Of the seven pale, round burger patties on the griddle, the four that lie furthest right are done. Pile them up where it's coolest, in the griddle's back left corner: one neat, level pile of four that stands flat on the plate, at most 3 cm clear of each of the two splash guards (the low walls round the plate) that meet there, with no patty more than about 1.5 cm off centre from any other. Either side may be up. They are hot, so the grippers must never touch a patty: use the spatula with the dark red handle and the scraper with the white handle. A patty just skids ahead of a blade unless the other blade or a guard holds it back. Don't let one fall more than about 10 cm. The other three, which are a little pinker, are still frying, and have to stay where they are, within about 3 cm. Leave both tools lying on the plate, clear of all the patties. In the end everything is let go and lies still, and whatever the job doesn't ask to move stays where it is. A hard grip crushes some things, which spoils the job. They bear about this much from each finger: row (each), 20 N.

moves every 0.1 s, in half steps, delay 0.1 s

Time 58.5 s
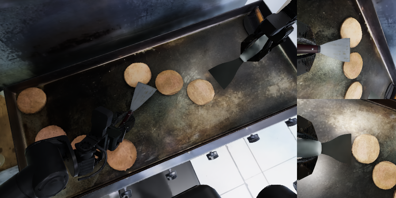C573 R590670345474595483444500583031e626603274 L485683292542568561587489452018e394624201

L627510473509542510490e538484593
L601512469508536509490e535484573
L570510475506526508490e528486554
L539506484503514505490e517490531
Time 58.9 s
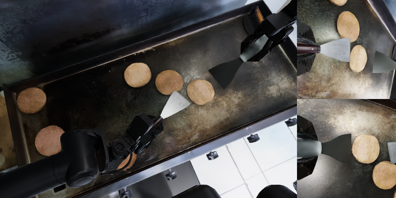C573 R590670345474595483444500583031e626603274 L509686286554568551570498429018e401622219

L514502496502506501490e507496511
hold
hold
L499498504
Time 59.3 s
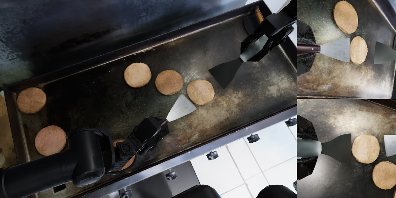C573 R590670345474595483444500583031e626603274 L513687285555568548566499425018e403621222

L499498504
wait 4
R500512500 L498508499
R500524500 L498516499
R503534497 L499522496
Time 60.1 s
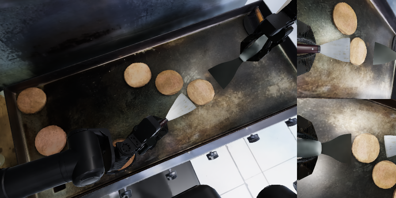C573 R589670345473595483444499583031e626603275 L513687286555567549567500425018e403621222

R506538496 L502522494
R506536496 L502522494
R506530496 L502520494
R505524497 L502516494495502503490
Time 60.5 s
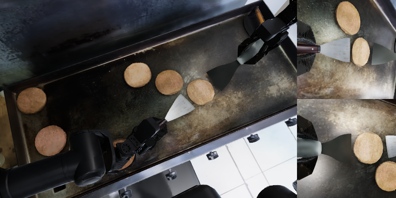C573 R590676345473595483444499583031e625604275 L512691286555567549567500426018e403623222

R503522497 L502514494494502504490
R498516493 L513506504
R493508489 L521504513
R489504488 L524502516
